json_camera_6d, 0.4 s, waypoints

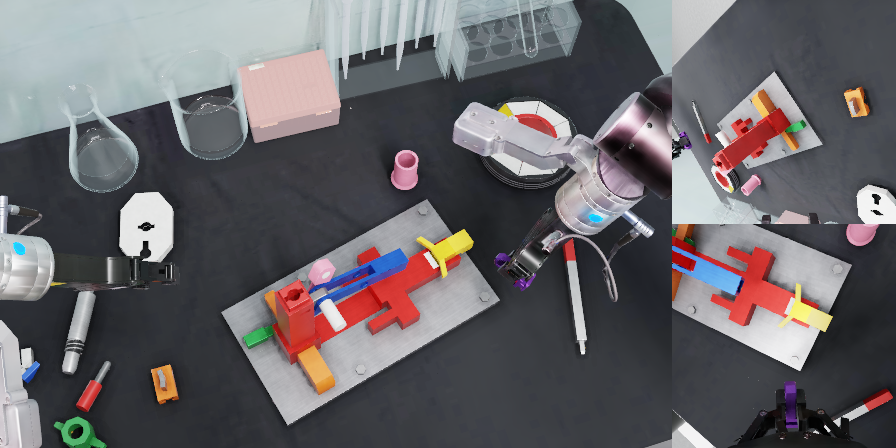R 192 44 1067, -32 43 84, 55 -64 54, 10. L -184 53 980, 61 10 79, -79 13 59, 36. Camera 1089, 0 -44 -90
{"right": {"position": [0.192, 0.044, 1.067], "rotation": [-0.770, -0.637, 0.031, 0.550, -0.639, 0.538], "gripper": 0.010}, "left": {"position": [-0.184, 0.053, 0.980], "rotation": [0.043, 0.987, -0.155, -0.795, 0.128, 0.594], "gripper": 0.036}}

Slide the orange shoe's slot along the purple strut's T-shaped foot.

{"right": {"position": [0.170, 0.038, 1.027], "rotation": [-0.599, -0.771, -0.218, 0.378, -0.512, 0.771], "gripper": 0.000}, "left": {"position": [-0.188, 0.104, 1.017], "rotation": [0.147, 0.934, -0.326, -0.952, 0.223, 0.211], "gripper": 0.036}}
